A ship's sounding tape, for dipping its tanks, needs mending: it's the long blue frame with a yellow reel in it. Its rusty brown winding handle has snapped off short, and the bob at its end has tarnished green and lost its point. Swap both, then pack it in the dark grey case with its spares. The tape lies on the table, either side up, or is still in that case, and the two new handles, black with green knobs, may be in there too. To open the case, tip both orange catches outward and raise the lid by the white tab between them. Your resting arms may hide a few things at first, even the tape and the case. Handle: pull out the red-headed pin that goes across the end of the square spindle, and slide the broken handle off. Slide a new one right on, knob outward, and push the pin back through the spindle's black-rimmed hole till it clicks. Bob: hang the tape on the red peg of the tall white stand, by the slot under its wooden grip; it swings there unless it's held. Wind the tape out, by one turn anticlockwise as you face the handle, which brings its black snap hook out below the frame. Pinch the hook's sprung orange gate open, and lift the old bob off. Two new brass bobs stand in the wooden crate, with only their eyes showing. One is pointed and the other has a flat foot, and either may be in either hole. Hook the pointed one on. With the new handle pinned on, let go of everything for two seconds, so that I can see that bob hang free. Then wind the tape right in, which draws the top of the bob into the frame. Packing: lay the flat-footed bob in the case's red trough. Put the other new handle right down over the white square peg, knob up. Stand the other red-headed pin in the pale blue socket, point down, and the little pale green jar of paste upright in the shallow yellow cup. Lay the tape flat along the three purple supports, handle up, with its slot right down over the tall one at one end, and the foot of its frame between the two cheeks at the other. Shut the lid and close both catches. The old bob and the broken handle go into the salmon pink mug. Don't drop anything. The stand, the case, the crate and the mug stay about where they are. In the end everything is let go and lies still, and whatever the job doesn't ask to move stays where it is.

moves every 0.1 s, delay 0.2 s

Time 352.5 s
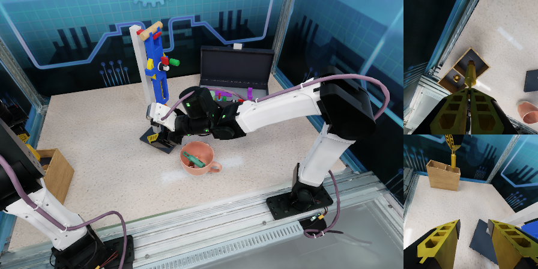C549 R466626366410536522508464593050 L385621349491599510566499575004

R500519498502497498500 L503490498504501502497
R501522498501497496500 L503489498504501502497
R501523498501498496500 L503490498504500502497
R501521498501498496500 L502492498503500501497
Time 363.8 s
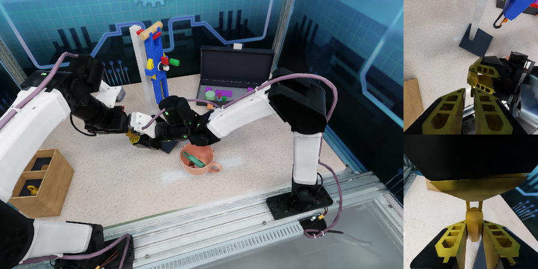C549 R450634367407533517503461592022 L449623363519590540598484490014

R499498501 L503500500
R499497501 L503500500
R499498501 L503500500
R499498501 L503500500
R499498501 L503500500
R499498501 L503500500
R499497501 L503500500
R499498501 L503500500
R499498501 L503500500
R499498501 L503500500
R500498501 L503500500
R500498501 L502500500
R499498501 L501496499
R499498501 L500492497
R500498501 L498488496
R500498501 L496484494
L491479491
L487476490
R513504505498502500490 L486479493503501501500
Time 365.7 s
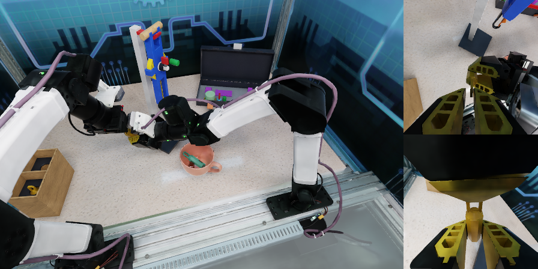C549 R450633367407532517503461592022 L449622363520589540598482490014

R524506508496503501490 L488483496506501501500
R535508509494504502490 L494493504512501502500
R542503510492504504490 L498502513517501503500
R543486516492505510490 L499512522521499504500
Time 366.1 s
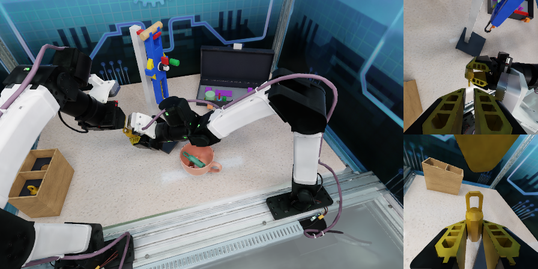C549 R452637367408535518503462592022 L450616361527586543596477485014

R540472518492505515490 L500514530524498505500
R539469518491504518490 L500509536527497504500
R538473517490503518490 L499504540529496504500
R526477508492500515490 L493496535524493504500
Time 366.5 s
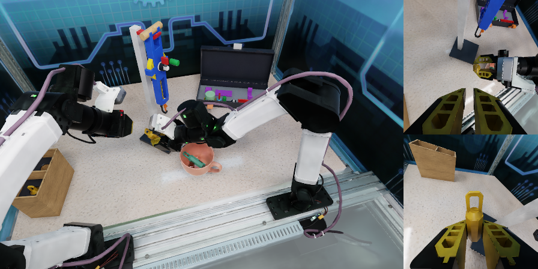C549 R466643374412540524512470595022 L455621363534577554594476475014

R524480509491500515490 L494495535524493503500
R524480512490501516490 L495495536526492502500
R521479509492500514490 L492497530521491503500
R520480515492502515490 L493497532522491502500
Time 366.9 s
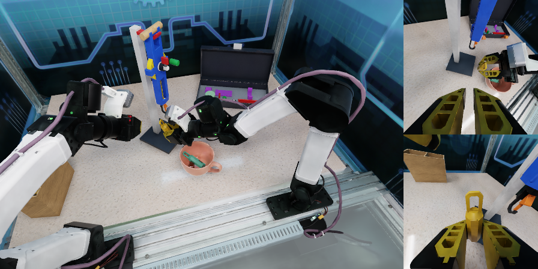C549 R475644381411537528521480596022 L459624369539563567592480466014

R517480517491501516490 L493493536526491501500
R512485518491501516490 L495499538529491501500
R507492519492501514490 L496501539530491500500
R500501507494497511490 L496497540530490500500
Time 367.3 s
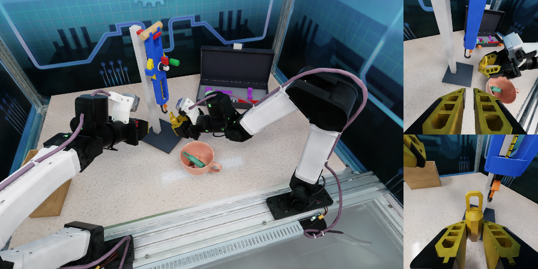C549 R482642391411532533532492594022 L464628374544547576589484458014

R497504499496495509490 L493491539529489499500
R497497497498495509490 L491484536528488499500
R498489496501495509490 L486480529523487500500
R500490496501495508490 L484481525520487500500
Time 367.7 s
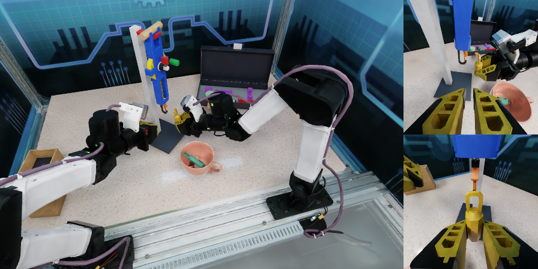C549 R482647394411532533534499594022 L469634380549530582587489452014

R500493496501496507490 L483485523517486501500
R501498496501496507490 L483495522514486501500
R502500495501496506490 L483500519511486501500
R502497495501496506490 L481499519511486501500
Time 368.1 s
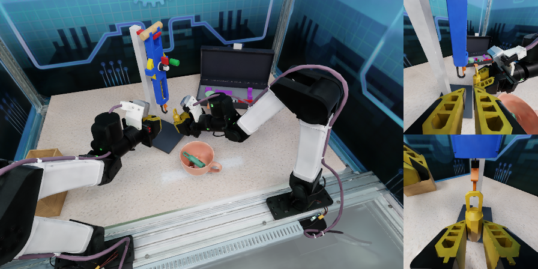C549 R481647395410530533534499594022 L471630384551518584586493449014

R503494494501496506490 L481497520512486501500
R503493493501496506490 L481498519511486501500
R504494493500496505490 L480499516508486501500
R504496493500496504490 L480497514506486501500
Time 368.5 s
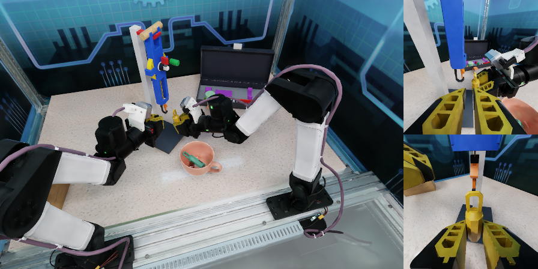C549 R481648395410528533534499594022 L472631386552511585585496448014

R504497493499496504490 L479497513504486501500
R504496494500496504490 L479501513502486502500
R502496496500497503490 L479504513501486502500
R500495497501498502490 L479504513501485502500
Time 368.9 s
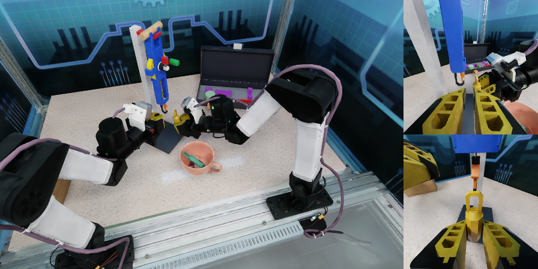C549 R482648394409527532533500594022 L473630386552506585585498448014

R499496498 L479504512501486502500
R500498499 L480503511501487501500
L483501509501489501500
L487501506500491500500
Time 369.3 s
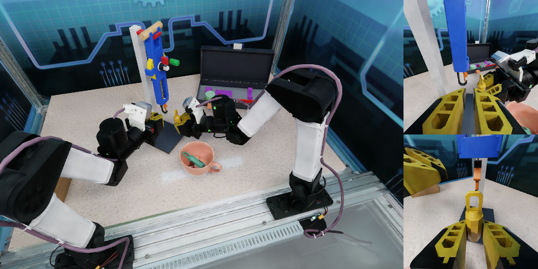C549 R482647394408525530531501595022 L471630387549506587587499451014

L490501504500493500500
L493501503499495500500
L496501501
hold
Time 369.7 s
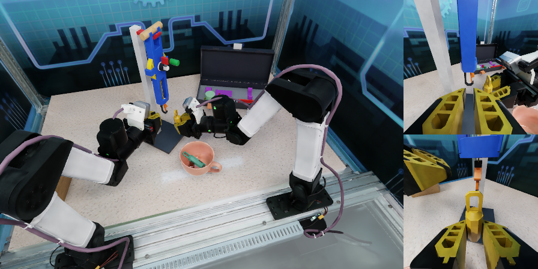C549 R482647394408525529531501595022 L469630389543505590590500457014

hold
hold
hold
hold
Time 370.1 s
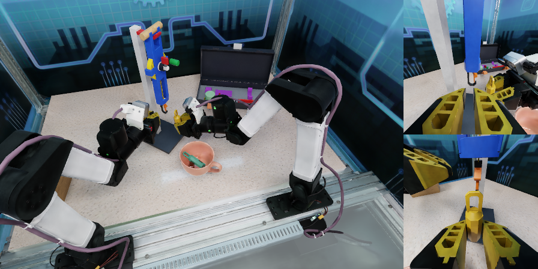C549 R482647394408525529531501595022 L468630389541505591591500459014

L503501504499501500522
L506501509500501500522
L508500514500502500511
L510498518
L510493520
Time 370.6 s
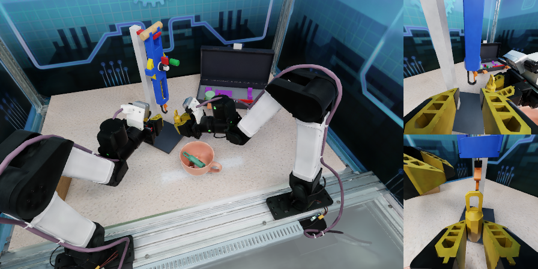C549 R482647394408525529531501595022 L468632390541507591591500459035

L511493519
L509495514
L508496513
L508495513
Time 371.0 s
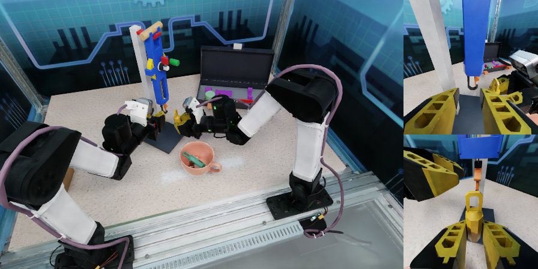C549 R482647394408525530531501595022 L469632394541507591591500459035

L507495512
L507495512
L507496512
L507496512
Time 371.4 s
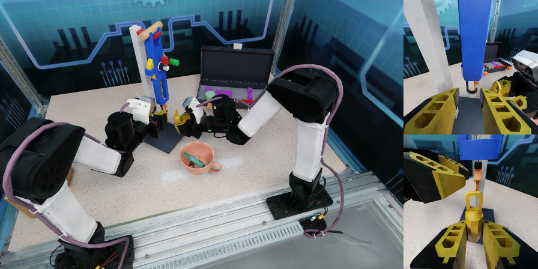C549 R482647394408525530531501595022 L471632396542507591591500458035

L507496512
L507495513
L506496512
L505496509
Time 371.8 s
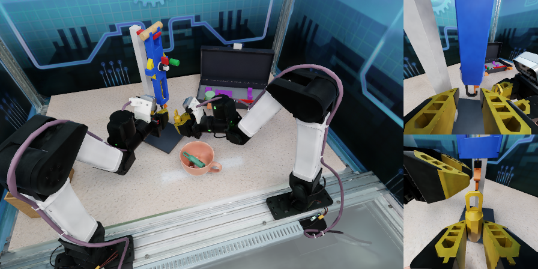C549 R482647394408525530531501595022 L472632398542507591591500458035

L504497507
L504497506
L504497506
L504497506
L504497505
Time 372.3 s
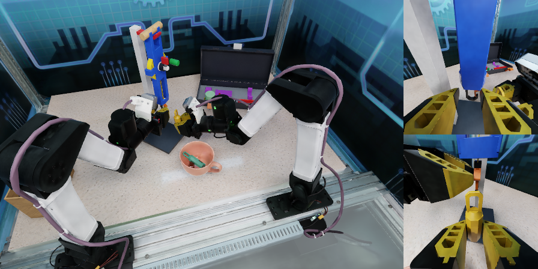C549 R482647394408525530531501595022 L472632399542507591591500458035

L503498503
L501499502
hold
hold
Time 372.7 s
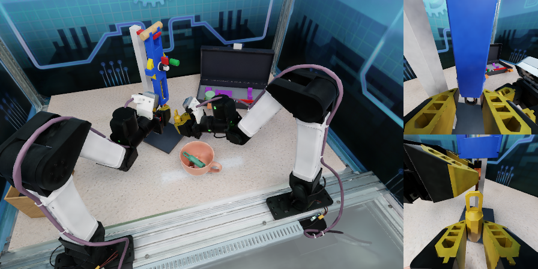C549 R482647394408525530531501595022 L473631400542506591591500458035

hold
hold
L500500500500500500465
L499500500500500500465
L500500500500500500484
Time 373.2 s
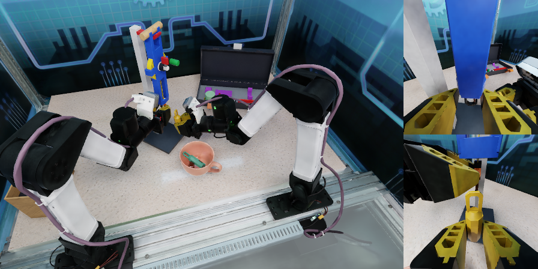C549 R482647394408525530531501595022 L473631401542506591591500458026

L500500500500501500483
L500500500500501500483
hold
hold
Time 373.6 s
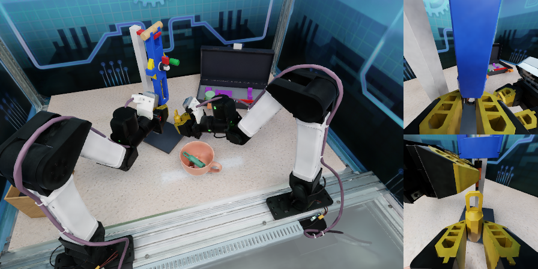C549 R482647394408525530531501595022 L473631401542506591591500458017

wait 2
R496502501
R493504503
R490505505
R488507508
R488507508
R486506509
R485504508
R485502507
R485502507
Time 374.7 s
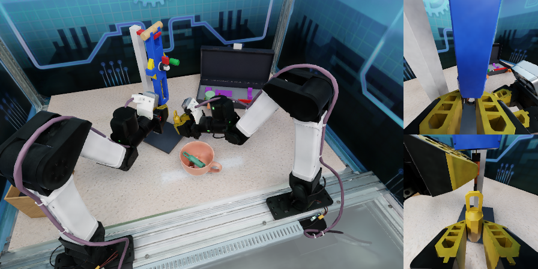C549 R481649395408526530532501595022 L473631401542506591591500458017

R485502506
R484503507
R484504506
R487504505
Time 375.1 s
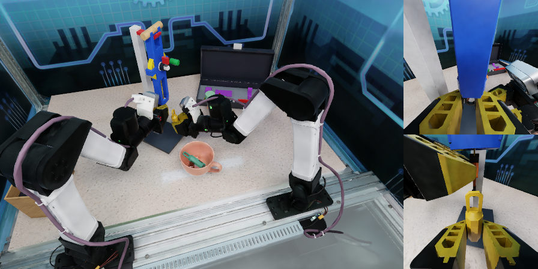C549 R479649396408526531532500595022 L473631401542506591591500458017

R489503504
R490503503
R490503503
R490504503
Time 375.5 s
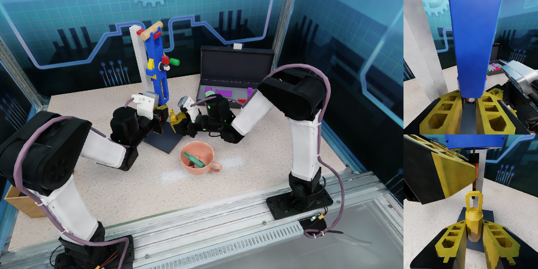C549 R478649397408525531532500595022 L473631401542506590591500458017

R490503503
R493503503
R496501502
R498500501
hold
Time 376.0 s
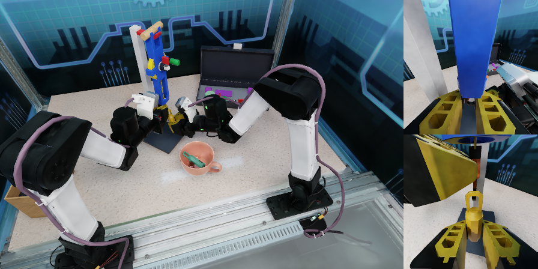C549 R476650397408526530531500595022 L473631401542506590591500457017

hold
R499498500
R500498500
R500497501
R500498501
R500498500
R500498500
hold
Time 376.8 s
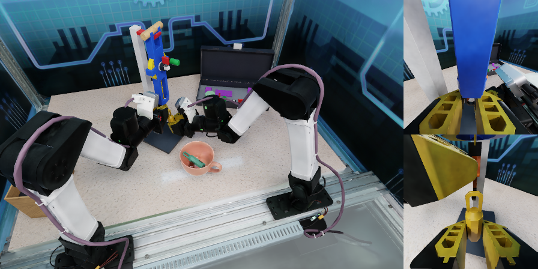C549 R476650398408526530531500595022 L473631401542506590590500457017

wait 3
R499500500
R498500501
R497500501
R496500501
R496501501
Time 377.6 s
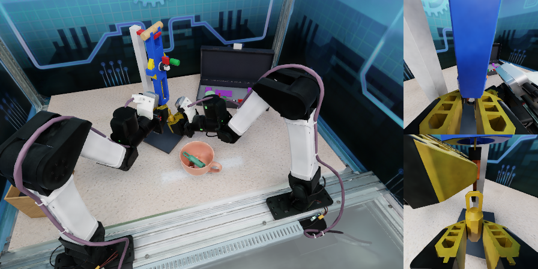C549 R475650398408525531531500595022 L473631401542506590590500457017

R496502501
R496503501
R496504501
R496504501
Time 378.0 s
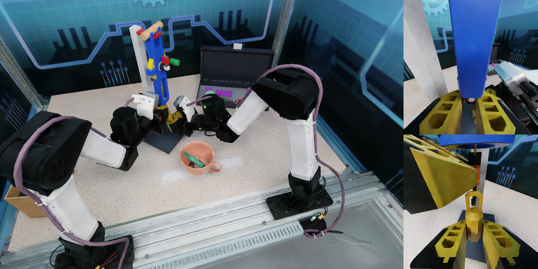C549 R474649398408524530531500595022 L473631401542506590591500457017

R496503501
R497503501
R498503501
R499503500
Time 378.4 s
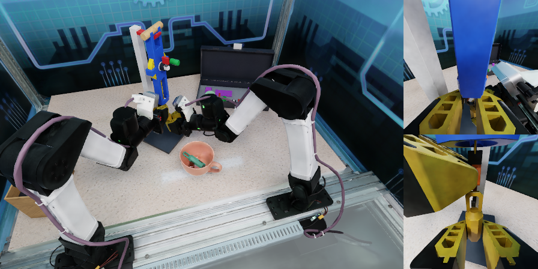C549 R473649399408524530531500595022 L473631401542506590591500458017

R499503500
R499502500
R499502500
R499502500
R500502500
R500502500
R500502500
R500502500
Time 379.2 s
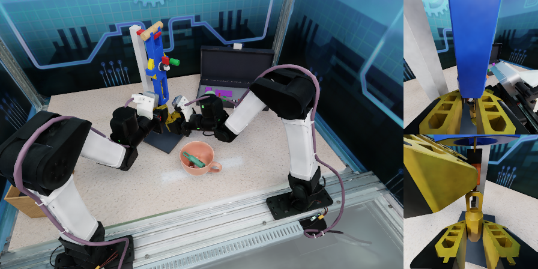C549 R473649399408524531531500595022 L473631401542506590591500458017

R501502499
R501502499
R501502499
R500502500
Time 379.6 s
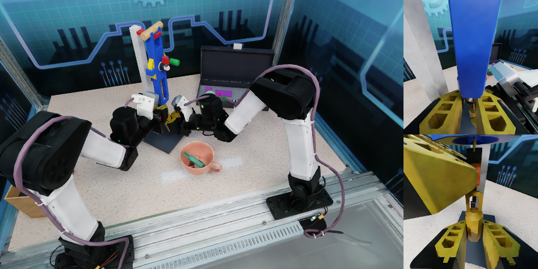C549 R472649399408524531532500595022 L473631401542506590591500458017

R499503500
R498504501
R497504501
R497505501
R498506501
R499506501
R499506501
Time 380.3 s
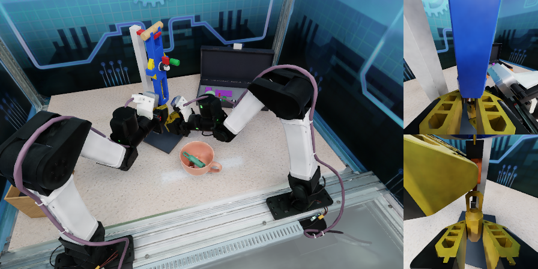C549 R472650399408525530531500595022 L473631401542506590591500458017

R499504501
R499503501
hold
hold
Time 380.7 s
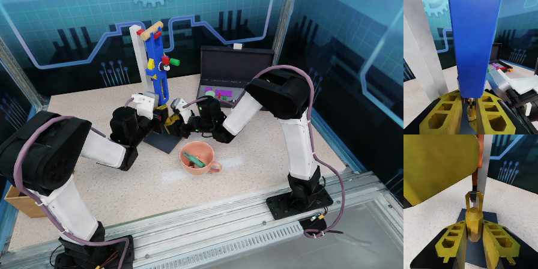C549 R472653399408527530531501595022 L473631401542506590591500458017

hold
hold
hold
hold
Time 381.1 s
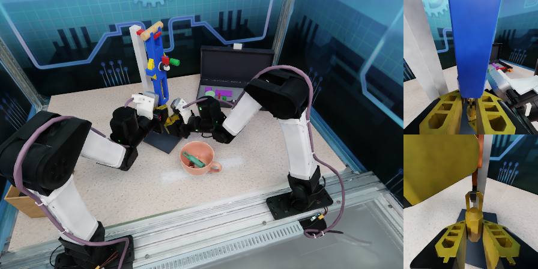C549 R471653399408526530531500595022 L473631401542506590591500458017

hold
hold
hold
L500500500500500500519
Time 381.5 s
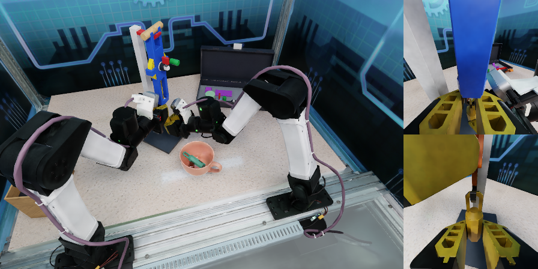C549 R471653399408525530531500595022 L473631401542506590591500458017

L500500500500500500519
L500500500500499500516
hold
hold
hold
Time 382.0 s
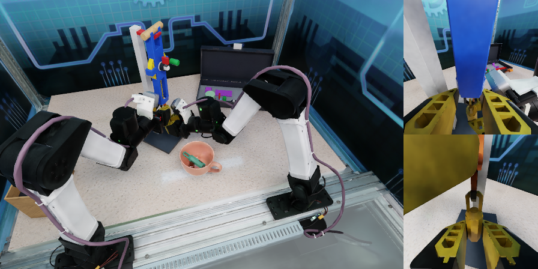C549 R471653399408525530532500595022 L473631401542506590590500457035

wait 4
R500499500500500501523
R500500500500500501523
R500500500500500500519
R501505499
R502508498498500497500
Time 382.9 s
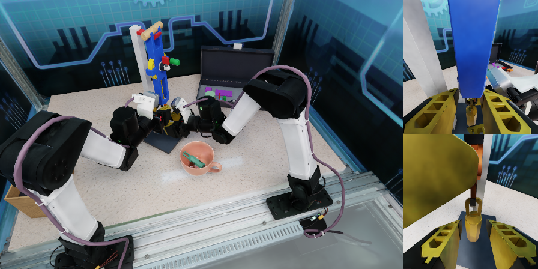C549 R471651400408522531532499595044 L473631401542506590591500458035

R502508498498500497500
R502508499498500498500
R502508499498500498500
R502507499498500498500
R502507499498500498500
R502507499498500498500
R502507499498500498500
R501506499
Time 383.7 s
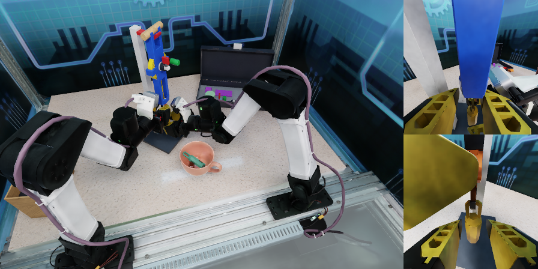C549 R471651400408522531532499595044 L473631401542506591591500458035

R501505499
R501503499
R501503499
R501502499
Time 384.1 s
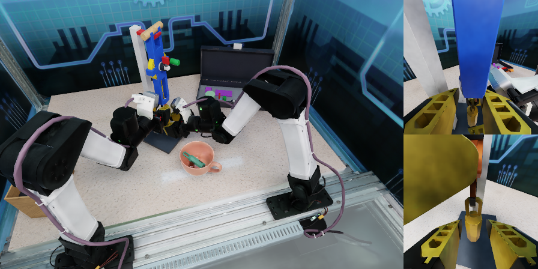C549 R471652399408524531532500595044 L473631401542506591591500458035

R501502499
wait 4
R505498499 L497500495
R510496498 L494500490
R514492497 L491499484
R514484497 L490496479
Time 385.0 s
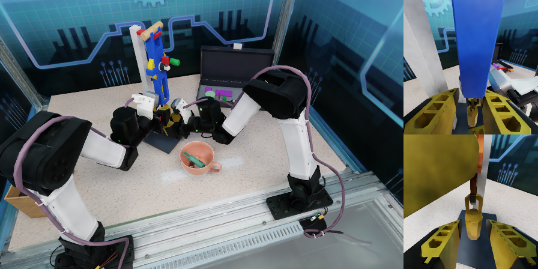C549 R472653399408525530532501595044 L473632400542506591591500458035

R513474497503499503500 L489490476
R512468499504499504500 L488491477
R511469499504499504500 L488493480
R510473500503498503500 L489496483
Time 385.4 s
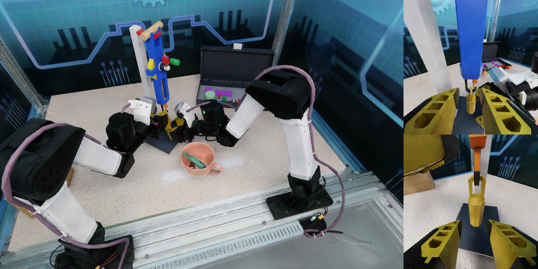C549 R475655397409528530532502595044 L471632394542507591591500458035

R510476500503498503500 L492497489
R510477500503498503500 L495498493
R510477499503499503500 L497498496
R509476499503499503500 L497499496
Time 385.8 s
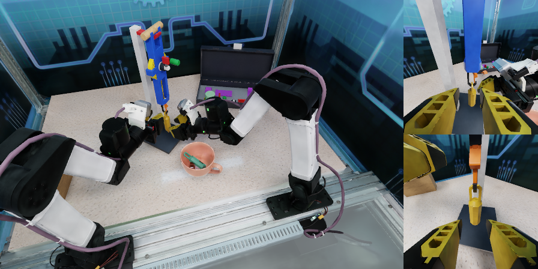C549 R478652396409528530532502595044 L469631390540506591591500459035

R509475499504498503500 L497499496
R508476500504499503500 L497498496
R507479501504499503500 L498498496
R505481501503499503500 L500499497
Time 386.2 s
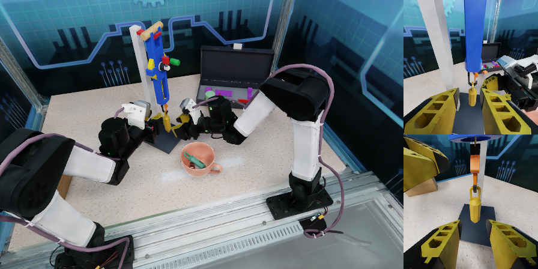C549 R480650395409528530532503595044 L468631390541506591591500459035

R503482501503498503500
R503482501504498503500
R503481502504499503500
R503481502504499503500
